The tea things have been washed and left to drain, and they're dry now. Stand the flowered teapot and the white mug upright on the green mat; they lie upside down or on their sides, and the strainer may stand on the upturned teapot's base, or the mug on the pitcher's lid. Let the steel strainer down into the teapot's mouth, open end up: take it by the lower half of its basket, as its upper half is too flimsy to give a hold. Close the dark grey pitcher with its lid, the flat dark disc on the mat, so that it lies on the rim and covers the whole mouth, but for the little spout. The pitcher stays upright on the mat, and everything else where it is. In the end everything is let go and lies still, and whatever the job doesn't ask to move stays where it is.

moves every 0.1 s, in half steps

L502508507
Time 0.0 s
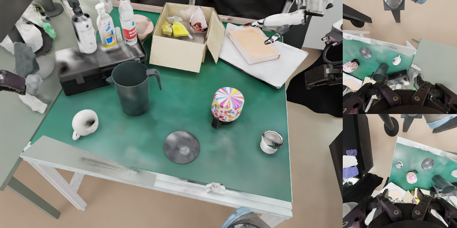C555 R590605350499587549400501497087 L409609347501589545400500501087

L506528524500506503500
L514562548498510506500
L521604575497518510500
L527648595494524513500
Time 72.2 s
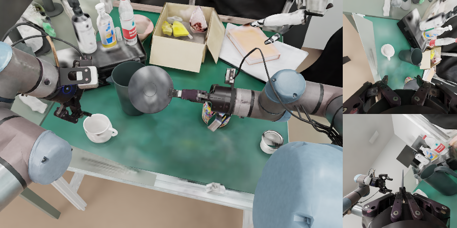C555 R500635373402501522513582555005 L452635363534585541535448578087

R412440650437550528495
R415464646437552523495
R419488635436552514495
R423510623437552507495
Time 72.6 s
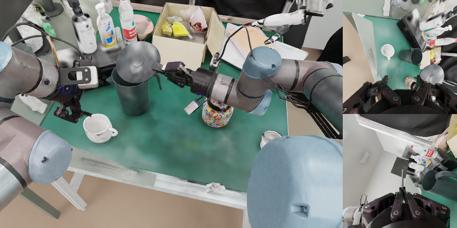C555 R489629391409499542513595529005 L452635363534585541535448578087

R429526607439550501495
R436542590441548495495
R444550570445544491495
R452556554451540487495
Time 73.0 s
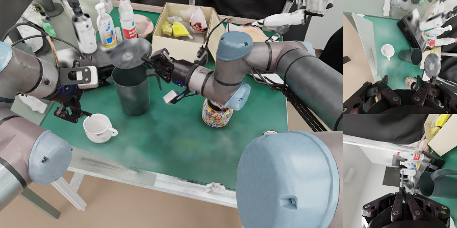C555 R481632403420512558516599502005 L452635363534585541535448578087

R460558539456536484495
R467556527462532484495
R474550515467526483495
R481540507475520487495
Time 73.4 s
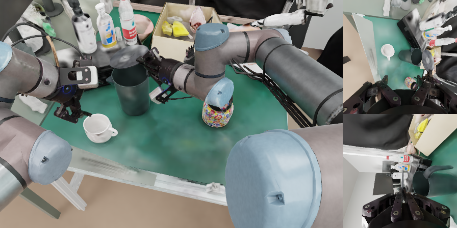C555 R477639406429527565522596483005 L452635363534585541535448578087

R486530504481514489495
R492520501488510493495
R496512502493506496495
R497508500
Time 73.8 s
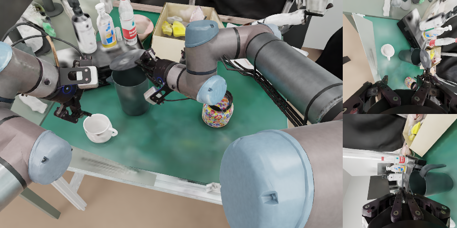C555 R476641407434534567524594476005 L452635363534585541535448578087

R499506502
R500504500
hold
hold
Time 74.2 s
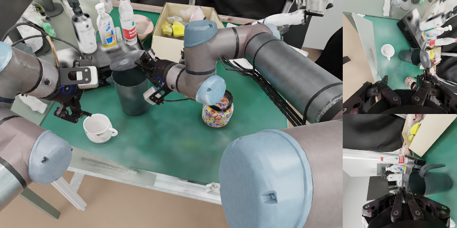C555 R476642407434534567524594475005 L452635363534585541535448578087

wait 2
R497512503
R495524503
R495528503
R493536505
R493540505502500501495
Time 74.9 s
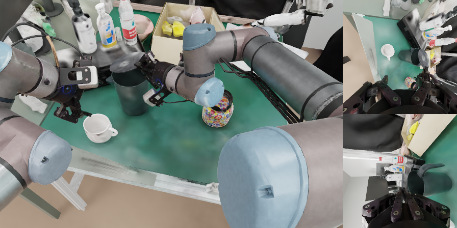C555 R475645407434534567524594475005 L452635363534585541535448578087

R493536505
R493538505
R493540505
R495536506
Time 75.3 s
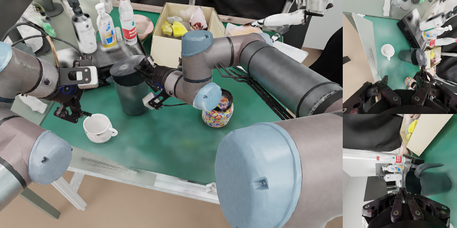C555 R475650408434534567523594476005 L452635363534585541535448578087

R496532505
R497528503
R499522502
R500518500
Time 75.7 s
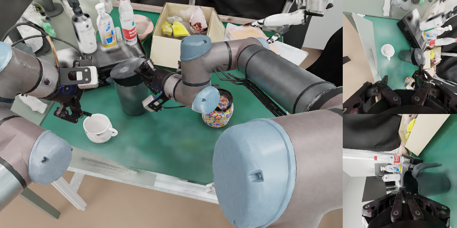C555 R474653409434533567523594476005 L452635363534585541535448578087

R500512500503500500514
R500508500503500500507
R500504500503500500507
R500502500500500500507
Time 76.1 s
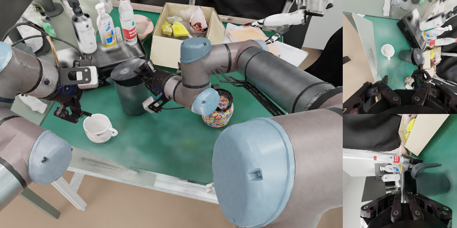C555 R474654409434533567523594477013 L452635363534585541535448578087

hold
hold
hold
hold
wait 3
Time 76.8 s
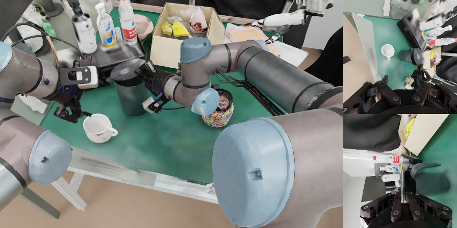C555 R474654408434533567523594476012 L452635363534585541535448578087

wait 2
R504500495
R508500491
R512504486
R514506486
R514514486
R513524487
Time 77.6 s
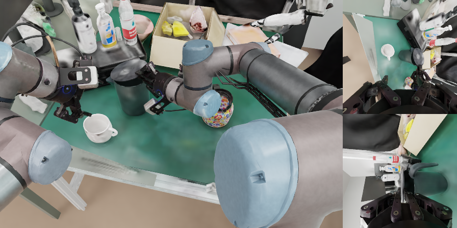C555 R476655407434533567523594476012 L452635363534585541535448578087

R510530491
R509534492
R508534494
R507534495
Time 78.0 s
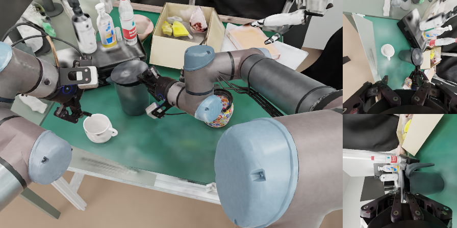C555 R477659406434533567523594476012 L452635363534585541535448578087

R504534495
R504532495
R503526497
R503520497
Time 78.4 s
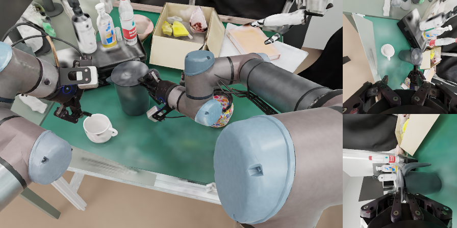C555 R477662406434533567523594476012 L452635363534585541535448578087

R508514494
R513508487
R520484475500500500510
R527462465500500500510
